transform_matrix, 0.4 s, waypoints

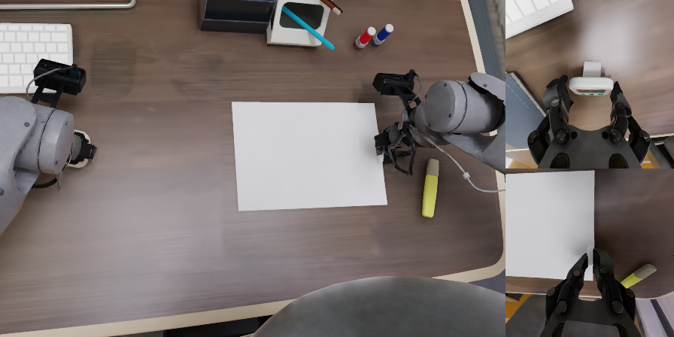R 357 -277 13, 0 6 -100, -3 -100 -6, 8. L 382 306 30, 21 -5 -98, -27 -96 0, 72. Camera 155 186 850, 20 -23 -95, -9 -97 21
right matrix: 1.000 -0.027 0.003 0.357 -0.027 -0.998 0.062 -0.277 0.001 -0.062 -0.998 0.013; gripper: 0.008
left matrix: 0.941 -0.266 0.208 0.382 -0.260 -0.964 -0.055 0.306 0.215 -0.002 -0.977 0.030; gripper: 0.072

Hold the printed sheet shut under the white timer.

right matrix: 1.000 -0.027 0.011 0.357 -0.028 -0.989 0.143 -0.276 0.007 -0.143 -0.990 0.035; gripper: 0.000
left gripper: 0.061
